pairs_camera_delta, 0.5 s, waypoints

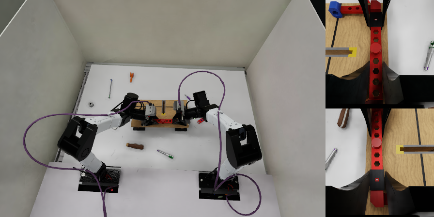R 64 65 964, -89 21 41, 1 -88 48, 28. L -30 68 969, 93 19 32, -2 89 -46, 22. Camera 984, 0 -47 -88

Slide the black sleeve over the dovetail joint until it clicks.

R: position x=+1 y=+1 z=+1 rotation rx=+0.1 ry=-0.5 rz=+0.0 grip=+1 | L: position x=-1 y=-2 z=+7 rotation rx=-1.0 ry=-1.8 rz=-1.0 grip=-5
